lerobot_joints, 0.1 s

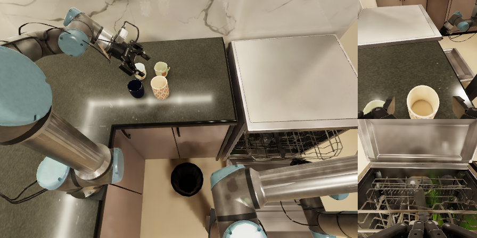R joints 15 -22 118 -190 -54 -84, 459 -603 592, 55 20 -81, -34 94 0, 1. L joints -73 -93 -117 -76 48 -66, 502 205 1045, 11 -69 -72, -99 -16 0, 88. Camera 33 -155 1662, 40 21 -89, 33 -94 -7
{"right_j1.pos": 15.0, "right_j2.pos": -21.8, "right_j3.pos": 118.4, "right_j4.pos": -190.4, "right_j5.pos": -54.2, "right_j6.pos": -83.8, "right_grip.pos": 1, "left_j1.pos": -73.3, "left_j2.pos": -93.1, "left_j3.pos": -116.6, "left_j4.pos": -76.4, "left_j5.pos": 48.0, "left_j6.pos": -66.5, "left_grip.pos": 100}

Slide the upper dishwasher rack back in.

{"right_j1.pos": 18.1, "right_j2.pos": -21.4, "right_j3.pos": 116.7, "right_j4.pos": -191.3, "right_j5.pos": -54.2, "right_j6.pos": -80.0, "right_grip.pos": 0, "left_j1.pos": -73.3, "left_j2.pos": -93.1, "left_j3.pos": -116.6, "left_j4.pos": -76.4, "left_j5.pos": 48.0, "left_j6.pos": -66.5, "left_grip.pos": 100}
